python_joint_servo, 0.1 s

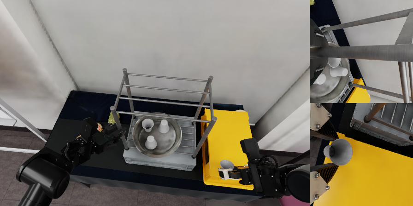R joints -48 -77 76 -114 -104 44 -32, 411 -311 182, 32 8 -94, 25 -97 0, 54. L joints 13 33 0 -126 25 45 -17, 493 192 349, 74 -47 -47, -53 -85 0, 18. Camera 152 3 1051, 57 7 -82, 12 -99 0
right.servo_j([-0.846, -1.345, 1.319, -1.987, -1.813, 0.773, -0.561])
right.gripper.move(0.054)
left.servo_j([0.220, 0.569, 0.003, -2.197, 0.439, 0.786, -0.305])
left.gripper.move(0.018)

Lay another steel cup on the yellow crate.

right.servo_j([-0.954, -1.159, 1.303, -1.756, -1.930, 1.008, -0.629])
right.gripper.move(0.012)
left.gripper.move(0.000)
